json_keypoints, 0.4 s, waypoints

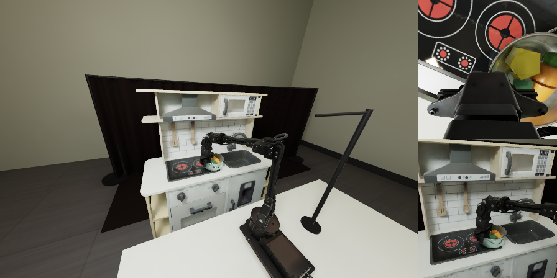R 314 109 42, 13 6 -99, 37 -93 -1, 14. Camera -194 343 405, 84 -41 -37, -42 -91 4
{"arm": {"points": [299.1, 102.1, 160.5, 308.0, 124.9, 41.8, 320.5, 93.1, 41.6]}}

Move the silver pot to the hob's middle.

{"arm": {"points": [298.0, 101.6, 160.6, 310.7, 117.3, 41.9, 318.0, 98.7, 41.9]}}
